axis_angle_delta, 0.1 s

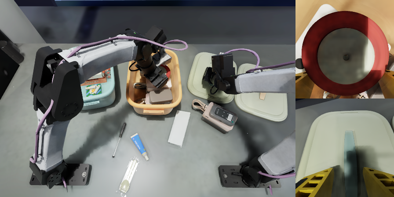R 436 -296 54, 71 -25 -65, -34 -94 0, 45. L 392 1 93, 22 -26 -94, -76 -65 0, 94. Camera -8 23 608, 49 1 -87, 1 -100 0

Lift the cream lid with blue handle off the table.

right position: 0.2 -0.1 0.1; rotation: -0.62 -0.59 -0.52 0.6; gripper: 4.4
left gripper: 7.8
